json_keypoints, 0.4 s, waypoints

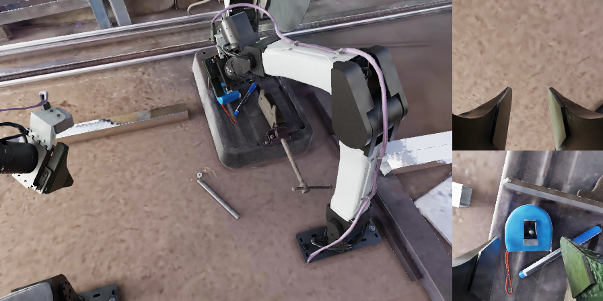R 455 -157 121, 64 17 -75, 26 -96 1, 75. L 249 270 166, 35 -44 -83, -76 -65 2, 44. Camera -125 5 717, 52 -14 -84, -26 -97 0
{"right": {"points": [377.6, -176.9, 210.4, 442.2, -110.5, 120.5, 467.3, -202.5, 121.1]}, "left": {"points": [206.5, 322.8, 265.4, 224.4, 249.4, 166.8, 273.3, 290.8, 165.6]}}

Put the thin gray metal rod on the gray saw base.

{"right": {"points": [318.7, -166.2, 259.9, 377.7, -120.0, 162.1, 395.0, -172.8, 163.4]}, "left": {"points": [206.5, 322.8, 265.2, 224.5, 249.5, 166.7, 273.1, 290.7, 165.5]}}
